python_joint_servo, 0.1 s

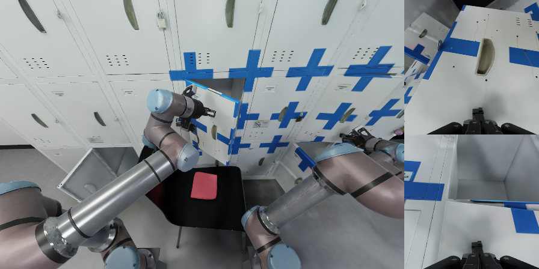R joints 23 -55 84 -146 -37 -57, 606 -860 236, 85 5 -53, -6 100 -1, 0. L joints 43 -97 97 -143 -91 -12, 516 -55 513, 54 -59 -61, 62 76 -19, 0. Camera -51 -15 982, 68 1 -73, -1 -100 -2
right.servo_j([0.393, -0.957, 1.467, -2.551, -0.650, -0.998])
right.gripper.move(0.000)
left.servo_j([0.758, -1.694, 1.700, -2.487, -1.583, -0.216])
left.gripper.move(0.000)

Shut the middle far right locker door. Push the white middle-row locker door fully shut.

right.servo_j([0.399, -0.945, 1.450, -2.551, -0.652, -0.991])
left.servo_j([0.713, -1.657, 1.674, -2.517, -1.496, -0.260])
